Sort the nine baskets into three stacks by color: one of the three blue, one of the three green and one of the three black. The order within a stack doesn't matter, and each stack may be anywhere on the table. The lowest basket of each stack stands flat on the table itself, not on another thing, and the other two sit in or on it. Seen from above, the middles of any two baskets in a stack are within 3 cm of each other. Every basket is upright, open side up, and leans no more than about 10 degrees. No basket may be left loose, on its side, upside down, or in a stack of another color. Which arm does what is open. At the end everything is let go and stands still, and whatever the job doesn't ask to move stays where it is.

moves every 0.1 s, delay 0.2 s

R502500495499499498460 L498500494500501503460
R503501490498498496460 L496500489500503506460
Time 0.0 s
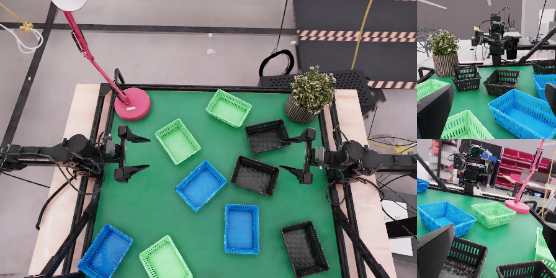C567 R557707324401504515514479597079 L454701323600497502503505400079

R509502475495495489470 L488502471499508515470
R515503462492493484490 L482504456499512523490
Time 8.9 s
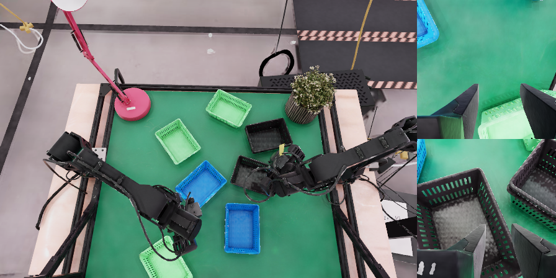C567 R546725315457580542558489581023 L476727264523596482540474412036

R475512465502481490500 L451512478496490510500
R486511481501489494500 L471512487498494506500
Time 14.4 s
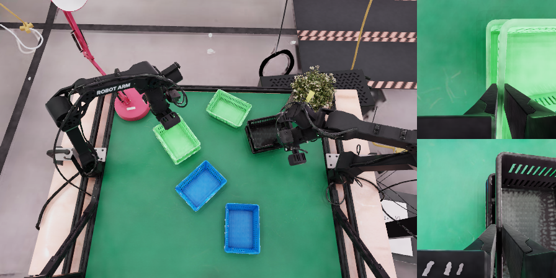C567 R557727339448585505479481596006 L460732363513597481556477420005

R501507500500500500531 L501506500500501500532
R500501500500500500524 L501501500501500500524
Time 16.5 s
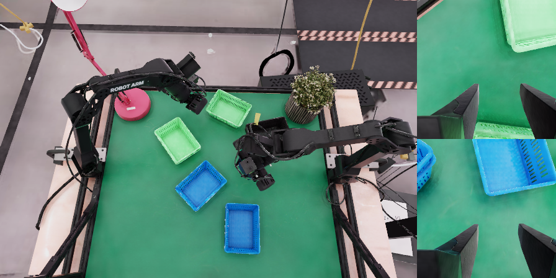C567 R520725311449585488448481583035 L488726383535593513576479439035

R458507466500488500500 L535506526509487491500
R464510471500490500500 L529509523508489493500
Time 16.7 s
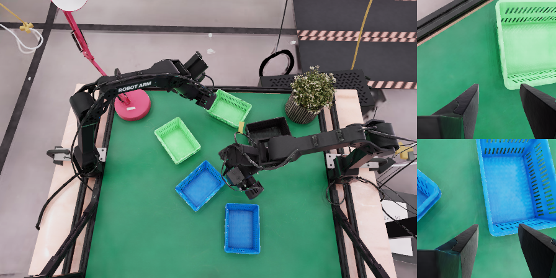C567 R510725303451585483440481578035 L497726389539589523581479445035

R479511483500494500500 L516510512504494496500
R491507492500497500500 L506508505502497499500
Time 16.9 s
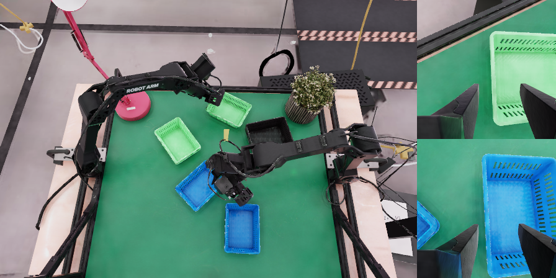C567 R502728297452585479434481573035 L503728393542585532584477451035

R499505499 L501504501
hold
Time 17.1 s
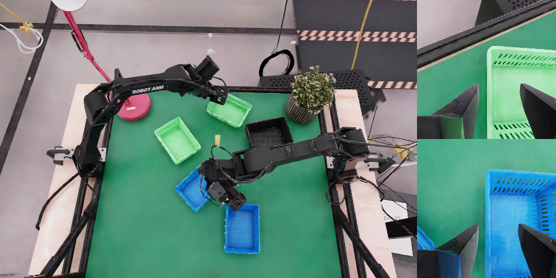C567 R500730295453585478433481572035 L504730394542584534585477452035

hold
hold
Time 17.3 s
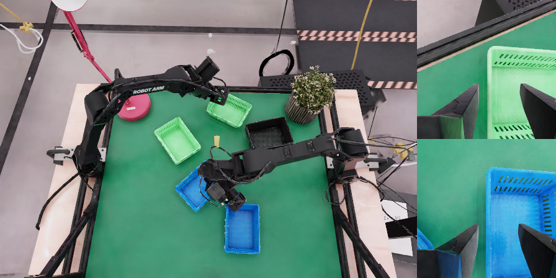C567 R500730295453586478433481571035 L504730394542584534585477452035

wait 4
R500508499 L501508499
R499514500 L501516499
R500521499 L501522499
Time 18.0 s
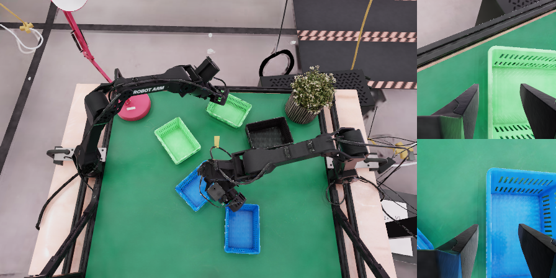C567 R500731295453585478433481571035 L504731394542584534585477452035

R500523499 L501523498
R500515500500500500464 L501515499499500500465
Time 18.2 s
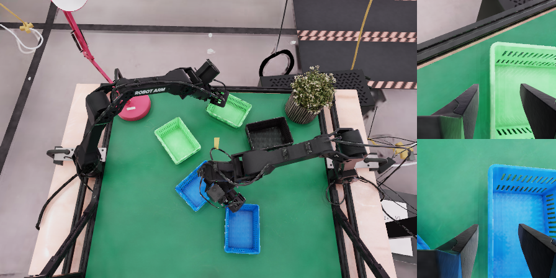C567 R500735295453585478433481571035 L504736394542584534585477452035

R500507500500500500464 L500507500500500500465
R499501500500500500478 L500501500500500500478
